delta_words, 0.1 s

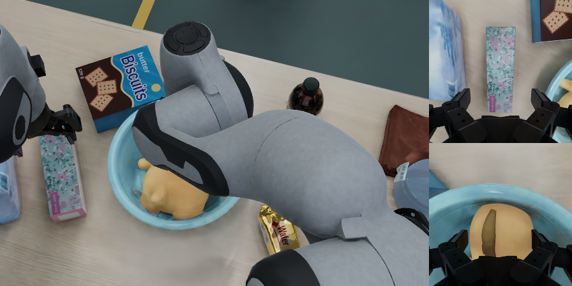R -39 982 461, 0 100 -1, 94 -1 -34, 85. L -300 890 401, 0 100 0, 96 0 27, 85. Camera 1037, 0 91 41, 100 0 0

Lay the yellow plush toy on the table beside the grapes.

R left 1 down 8 away 1 tipaway 0 open 1 L right 0 open 1
